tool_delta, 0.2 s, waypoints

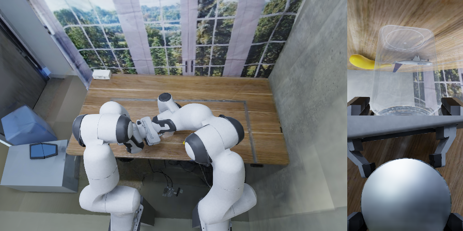R -54 1103 616, 2 100 1, -29 -1 96, 77. L -111 1136 595, 88 24 41, -43 0 90, 78. Camera 1235, -1 86 52, 100 2 0

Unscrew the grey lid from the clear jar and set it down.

R516511503501502469485 L500502515501501501495
